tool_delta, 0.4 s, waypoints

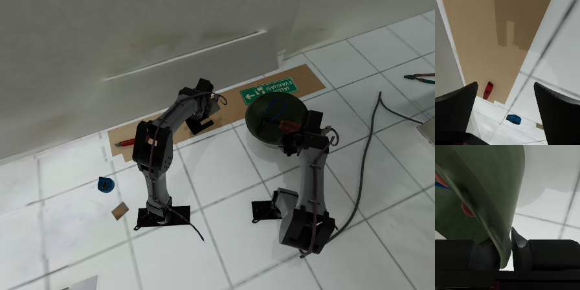R 236 787 411, 0 86 50, 25 49 -84, 13. L -145 835 537, -17 94 30, 53 34 -78, 87. Camera 945, -1 89 46, 100 2 0

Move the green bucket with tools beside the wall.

R472518527500481498487 L512531550500488528500
